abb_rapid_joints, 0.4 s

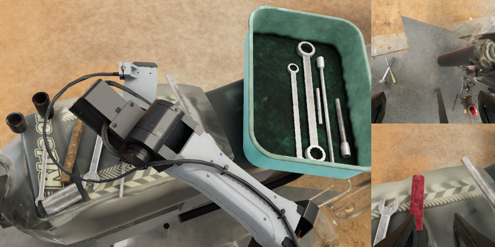R joints 44 112 129 -79 38 47, 382 -82 175, 69 -19 -69, -23 -97 4, 42. L joints 13 78 98 -83 5 13, 280 358 168, 46 1 -89, -1 -100 -1, 98. Camera 60 -7 752, 42 -24 -88, -26 -96 13
T_ROB_R: MoveAbsJ [43.9,112.0,128.6,-79.0,38.2,46.8], vmax, fine, tool0;
T_ROB_R: g_MoveTo 42.0;
T_ROB_L: MoveAbsJ [12.8,77.9,98.2,-83.2,5.4,12.5], vmax, fine, tool0;
T_ROB_L: g_MoveTo 98.2;

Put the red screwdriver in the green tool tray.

T_ROB_R: MoveAbsJ [46.3,115.4,134.8,-81.7,41.0,50.3], vmax, fine, tool0;
T_ROB_R: g_MoveTo 42.2;
